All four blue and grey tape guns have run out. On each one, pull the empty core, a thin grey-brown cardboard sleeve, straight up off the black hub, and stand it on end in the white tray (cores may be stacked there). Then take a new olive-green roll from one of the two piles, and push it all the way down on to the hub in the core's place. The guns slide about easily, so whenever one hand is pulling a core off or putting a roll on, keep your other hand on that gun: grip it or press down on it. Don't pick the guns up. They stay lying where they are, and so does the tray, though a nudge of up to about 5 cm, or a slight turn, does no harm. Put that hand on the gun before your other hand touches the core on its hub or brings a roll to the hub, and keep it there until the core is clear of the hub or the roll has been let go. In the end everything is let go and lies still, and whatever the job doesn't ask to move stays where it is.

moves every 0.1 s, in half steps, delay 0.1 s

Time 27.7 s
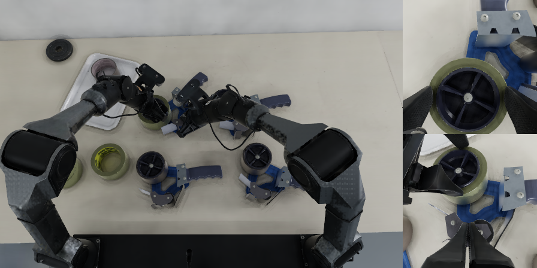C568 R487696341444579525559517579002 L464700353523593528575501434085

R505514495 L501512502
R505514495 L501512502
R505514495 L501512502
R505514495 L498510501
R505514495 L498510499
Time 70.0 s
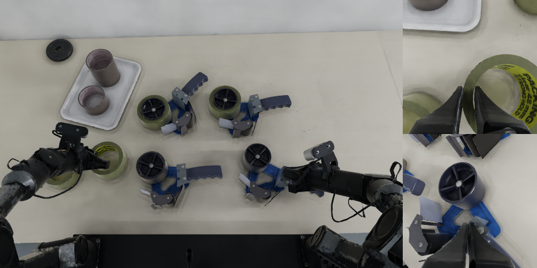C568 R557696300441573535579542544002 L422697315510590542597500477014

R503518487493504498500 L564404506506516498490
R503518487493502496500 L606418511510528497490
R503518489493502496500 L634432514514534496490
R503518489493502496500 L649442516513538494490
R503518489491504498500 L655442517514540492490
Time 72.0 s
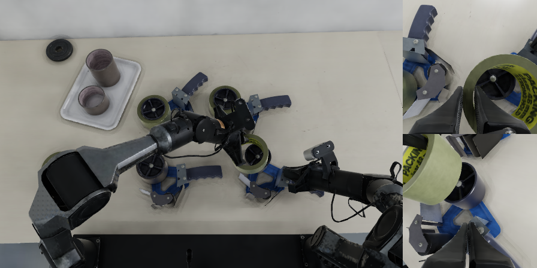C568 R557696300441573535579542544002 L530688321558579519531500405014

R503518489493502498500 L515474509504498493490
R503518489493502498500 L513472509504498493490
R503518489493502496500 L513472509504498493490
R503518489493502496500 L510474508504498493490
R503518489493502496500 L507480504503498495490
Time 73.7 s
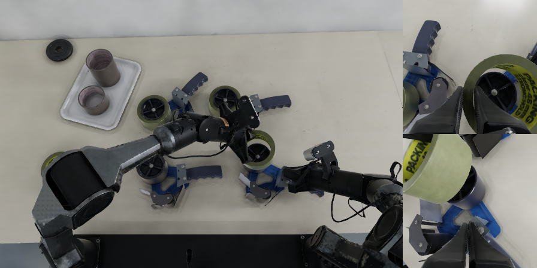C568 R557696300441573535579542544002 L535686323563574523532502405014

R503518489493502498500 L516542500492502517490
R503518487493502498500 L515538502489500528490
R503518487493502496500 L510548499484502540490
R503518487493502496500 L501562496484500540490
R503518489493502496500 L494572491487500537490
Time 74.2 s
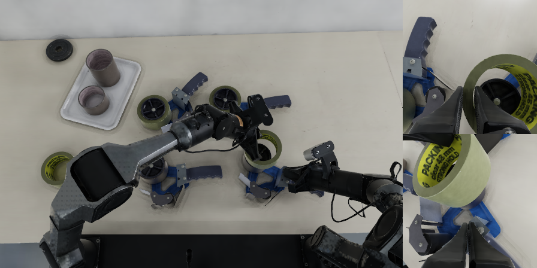C568 R557696300441573535579543544002 L540689325552583519533501406014

R503518489493502498500 L487568489490500525490
R503518489493502498500 L484562488491502519490
R503518487493502496500 L484562488492504517515
R503518487493502496500 L482562488492504517515
R503518487493502496500 L482560486493504514511
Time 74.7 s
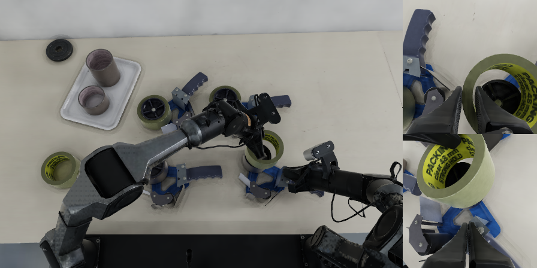C568 R557696300441573535579542544002 L540691326548586518534501406027

R503518489493502496500 L482552486493504514500
R503518489493502496500 L484540488495504512500
R503518489493502498500 L485536490495504512500
R503518489491504498500 L485532490494502510500
R503518489493502496500 L490514484496502509529
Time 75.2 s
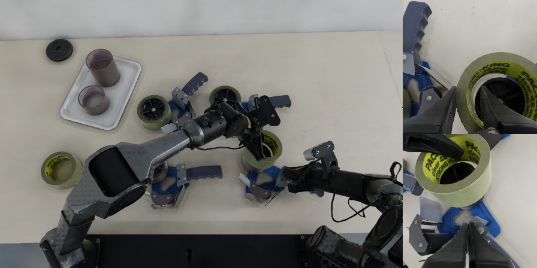C568 R557696300441573535579542544002 L540693325546587518533502406034

R503518487493502496500 L496496476496502507529
R503518487493502496500 L507490463497502505531
R503518489493502496500 L522482457499500498518
R503518489493502496500 L535476460502498491521
R505518488493502496500 L538476463503496489514
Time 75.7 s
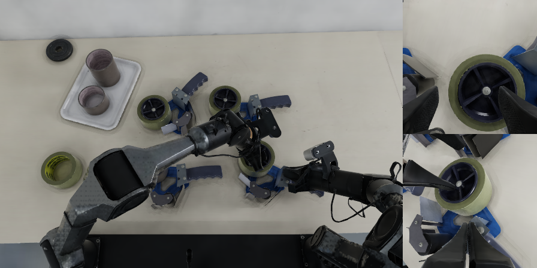C568 R557696300441573535579543544002 L539699316538592512530500405079

R503518487491502498500 L531482484505496488507
R503518487491502498500 L525490500507496488500
R503518487493502496500 L519498509507496488500
R503518487493502496500 L514508513505496488500
R503518487493502496500 L511506511504496491500
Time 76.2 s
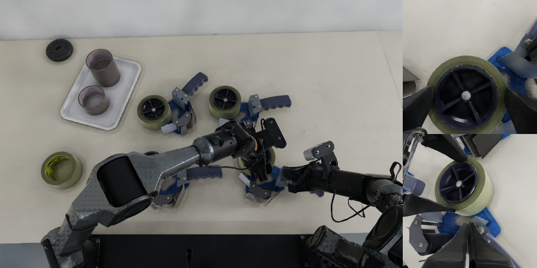C568 R557696300441573535579543544002 L542700313541590514531500405085

R503518487491502496500 L506506509502498493500
R503518487491502496500 L502506508
R503518487493502496500 L502506506
R503520487493502496500 L502506506
R503520487493502496500 L500506506
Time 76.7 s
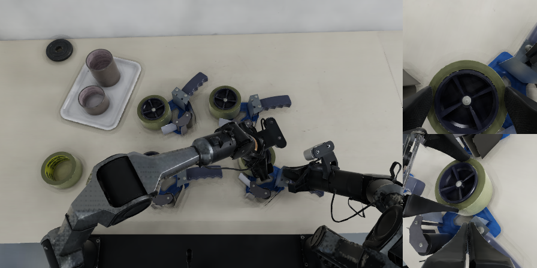C568 R557696300441573535579543544002 L543700313543589515532500405085

R505518488493502496500 L500506506
R505518488493502496500 L500506506
R505518488493502496500 L499476504
R503518487493502496500 L496446501
R500488492495500497500 L457436495499492502500
R497458495498500499500 L422424494501486502500
R458440497503484497500 L391430496501476498500
R416426502510468497500 L376444502503470495500
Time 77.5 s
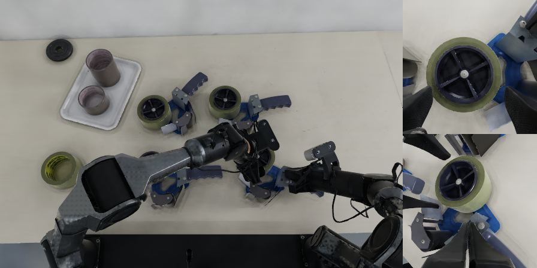C568 R556692299443575534580541544002 L530696309535593513535500406085

R375436498511452495500 L367456506504468493506
R358450496512446493500 L370460508506468492506
R352466498514446492500 L372462507506468492506
R352474502518446491500 L372462507506468492500
R348484505519448495500 L369466506506468492500
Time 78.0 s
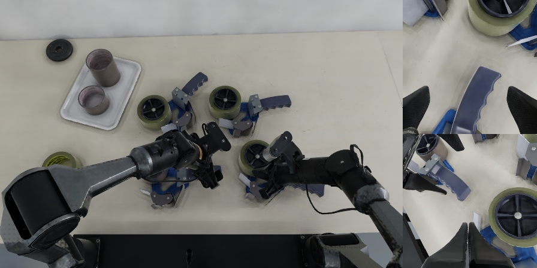C568 R528684296438577515556531577002 L498694306527595517553500415093

R344492504520448497500 L369468506506468492500
R344502504518448499500 L371470505506468492505
R344506504518448499500 L371470505506468492505
R369516504515462500500 L394472507507474494500
R393524504511478501500 L415474506507480494500
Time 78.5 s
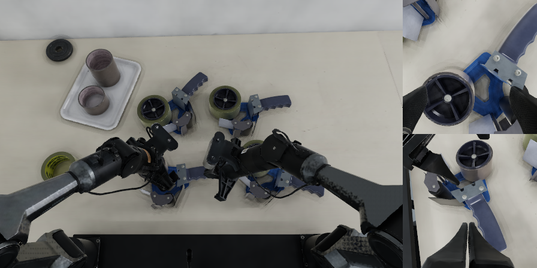C568 R498687296438579499523519595002 L468693304520596521570501429098

R436516502505492503500 L455476508506486492500
R466502505 L484478510506492492500
R483492507 L501478512508496492500
R487490506 L506478513508496492500
R489490505 L508476514508496492500
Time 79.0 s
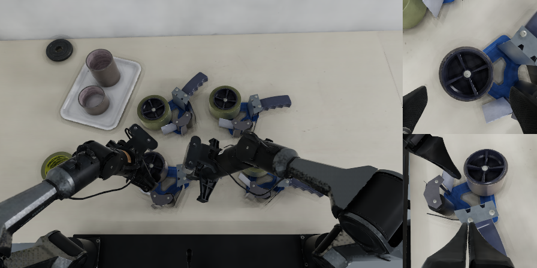C568 R492690296439579497519518597002 L461693303519596521573501431098

R489490505 L508476514508496492500
R491492505 L507480512507498494500
R495496503 L507486512507498494500
L505490509
L504494507
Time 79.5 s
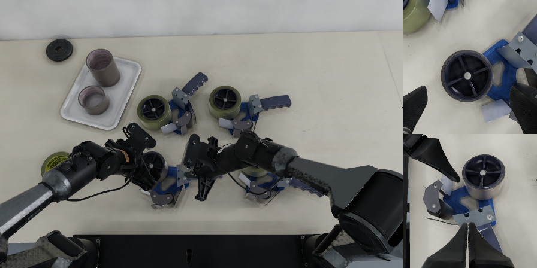C568 R491689297437578499520518596002 L462690304522595524574500432098

L503496505
L503498503
hold
hold
hold
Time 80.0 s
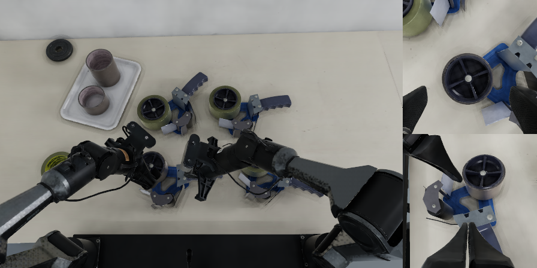C568 R491689297437578499520518596002 L462690305522594525574500433098

hold
R485512500
R469524500
R467530499 L506520509
R473532501 L513540517
R488528501 L513562519
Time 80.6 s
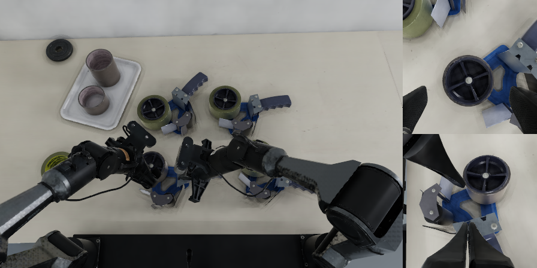C568 R486694296438578498519518597002 L464692307523594526574501433098

R496524499 L512576513
R502522499 L507580504
R507524496 L504580499
R511520493 L501556496
R512518491 L500534492
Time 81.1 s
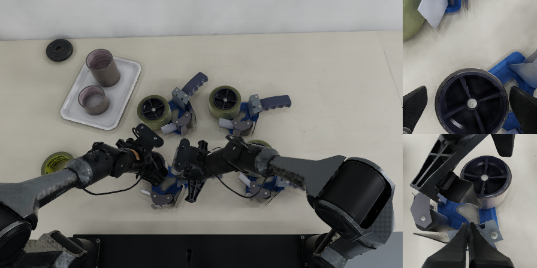C568 R484696297436577500519516597002 L465705310523594527575501433098

R512518491 L497518490
R512518491 L497514488495502503500
R512518493 L496514486495502503500
R512518493 L496514486495502503500
R512518491 L495510489495502503500
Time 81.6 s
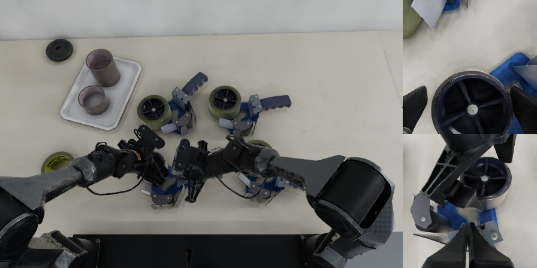C568 R484696297435576500519516597002 L466706310523594526574501433098

R512518493 L495506491
R512516493 L498504494
R512516493 L498504494
R512516493 L498502494
R512516493
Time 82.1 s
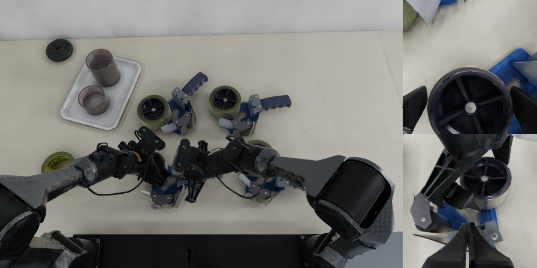C568 R484696297435576500519516597002 L465707309522594525574500433098

R512516493
R512516493
R512516493
R512516493
R512516493 L498500501500498500496
R512516493 L497502497
R512516493 L497502497500498500475
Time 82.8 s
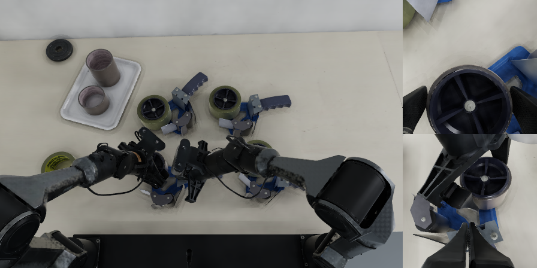C568 R484696297435576500519516597002 L465707308522595524574500433095

R512516493 L499500498502500499477
R512516493 L501498504502500499489
R512516493 L501498504502500499491
R512516493 L501498504502500499491
R512516493 L501498504502500499491
R512516493 L499496504505500503490
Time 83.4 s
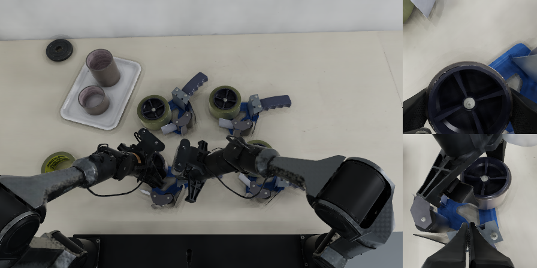C568 R484696297435576500519516597002 L465707308521595524574500433082

R512516493 L498494507508500506490
R512516493 L498480507507500504490
R512516493 L497468505
R512516493 L499472504
R512516493 L499482504
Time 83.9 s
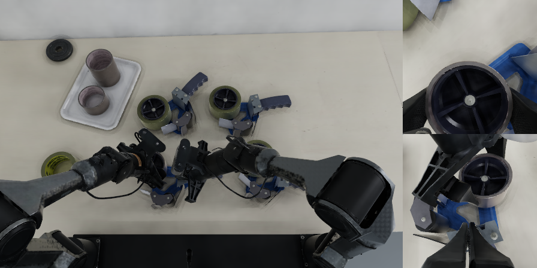C568 R484696297435576500519516597002 L464704308519595527573504432082

R512516493 L500490506
R512516493 L500492506
R512516493 L500492506
R512516493 L502492506
R512516493 L501494504
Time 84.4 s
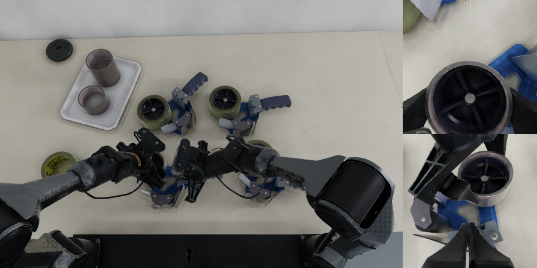C568 R484696297435576500519516597002 L464704308519595526573504432082

R512516493 L501496504
R512516493 L501496504
R512516493 L501498504
R512516493
R512516493
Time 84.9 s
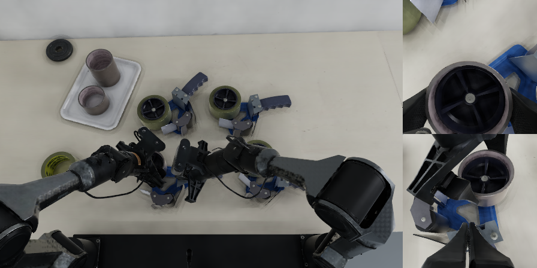C568 R484696297435576500519516597002 L464704308519595526573504432082

R512516493 L501472502
R512516493 L501444502
R512516493 L500422500
R512516493 L500414500
R512516493 L480420520500490500490
R512516493 L461426539500480500490
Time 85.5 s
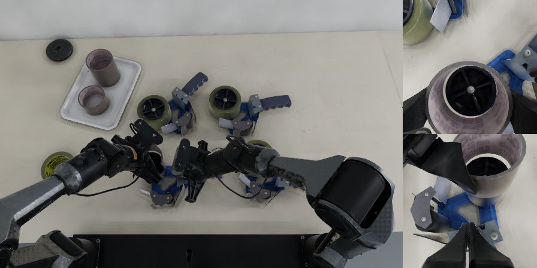C568 R484696297435576500519517597002 L464689310519594528575505433082

R511514493 L429460569498464501490
R511514493 L408486589496454501490
R511514493 L397502604496450501490
R509514494 L394512607494448500490
R509514494 L396514608494448500490
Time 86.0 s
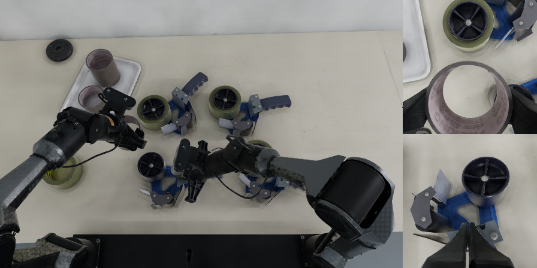C568 R484696297435576500519517597002 L446682330509594534591505460082

R511514493 L396514608494446500490
R511516493 L396514608496444499490
R511514493 L394514607496444499490
R511514493 L396518606496444499490
R511514493 L399522603495446497490
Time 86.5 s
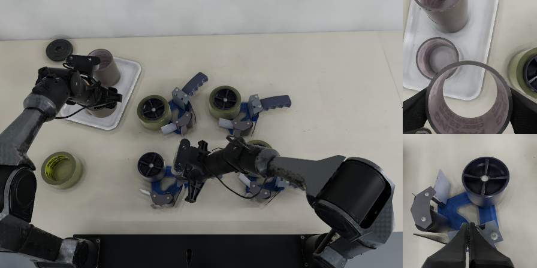C568 R484696297435576500519517597002 L424683355496594535600505498082

R511514493 L426544571495460497490
R509514494 L455566541495474497490
R509514494 L481556515494488500490
R511514493 L496534507
R511514493 L502514506
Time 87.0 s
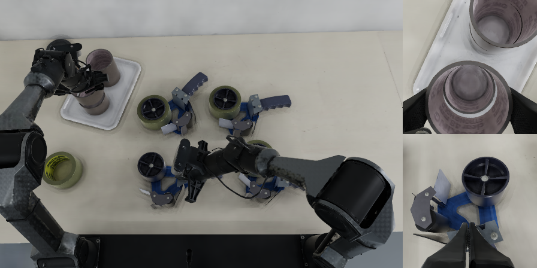C568 R484696297435576500519517597002 L413691364491595530599505517082

R511514493 L503508505
R511514493 L503508505
R511514493 L503508505
R509514494 L503508503
R509514494 L502506501
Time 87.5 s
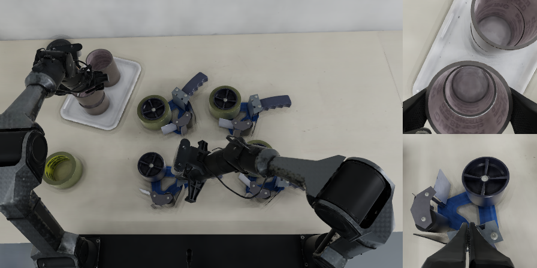C568 R484696297435576500519517597002 L413691364490595531598504517082

R511514493
R511514493
R511514493
R509514494 L499508498
R511514493 L499514496
R511514493 L500520494
R511514493 L502524491
